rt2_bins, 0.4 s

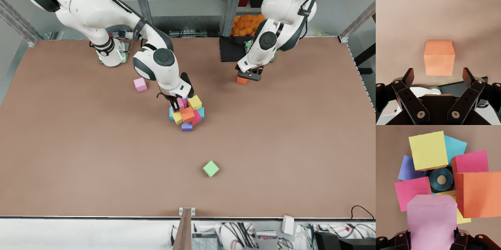R 449 -59 169, 0 0 -100, 94 34 0, 55. L 191 376 92, -27 9 -96, -30 -95 0, 88. Camera 830 28 935, -33 -2 -94, 0 100 -2

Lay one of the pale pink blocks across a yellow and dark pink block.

0 128 128 125 128 128 128 211 128 128 119 128 128 128 1
